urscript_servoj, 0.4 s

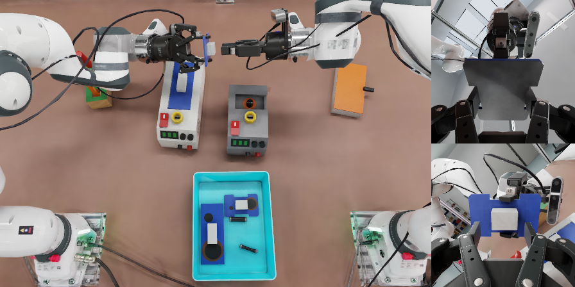R joints 5 19 30 -117 106 123 -94, 485 9 332, 1 100 -9, 71 -7 -70, 60. L joints 0 39 -21 -106 -95 85 12, 491 57 327, -27 -90 35, 71 6 70, 58. Camera -38 27 1054, 32 1 -95, -1 -100 -1
servoj([0.0871, 0.3297, 0.5181, -2.0486, 1.8504, 2.1535, -1.6470]) # right
rq_move(79) # right
servoj([0.0020, 0.6865, -0.3735, -1.8452, -1.6525, 1.4785, 0.2147]) # left
rq_move(86) # left

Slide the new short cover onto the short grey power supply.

rq_move(77) # right
servoj([0.0046, 0.6695, -0.3722, -1.8629, -1.6508, 1.4807, 0.2099]) # left
rq_move(203) # left
